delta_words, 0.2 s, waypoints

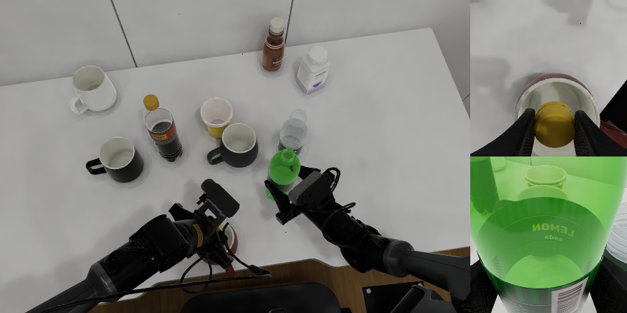R 97 776 288, -61 31 73, 76 0 64, 59. L -41 768 171, 27 92 27, 70 0 -71, 28. Camera 895, 0 92 40, 100 0 0

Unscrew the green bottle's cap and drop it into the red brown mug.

R right 1 down 2 near 1 tipnear 1 open 39 L right 0 open 33
